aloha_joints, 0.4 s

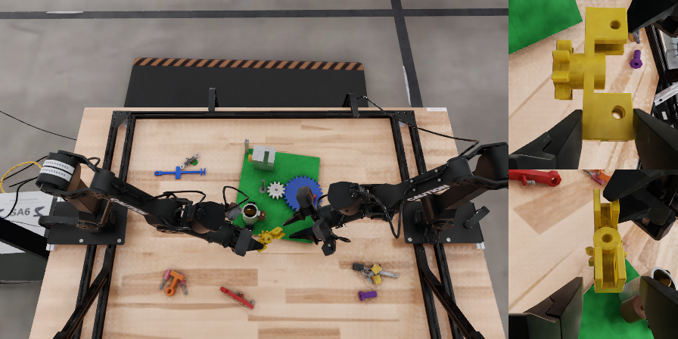R joints 5 85 30 26 -6 -43, -45 -65 110, -17 86 -48, 71 45 55, 33. L joints -10 97 39 29 1 -71, -84 24 102, -17 -86 -49, -40 -39 83, 27. Camera -306 25 1042, 42 0 -91, 0 -100 -1
[-0.183, 1.690, 0.688, 0.502, 0.015, -1.246, 0.34, 0.087, 1.490, 0.531, 0.454, -0.103, -0.742, 0.42]

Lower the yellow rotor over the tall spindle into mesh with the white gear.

[-0.183, 1.690, 0.688, 0.502, 0.015, -1.246, 0.14, 0.098, 1.638, 0.588, 0.550, -0.093, -0.737, 0.40]
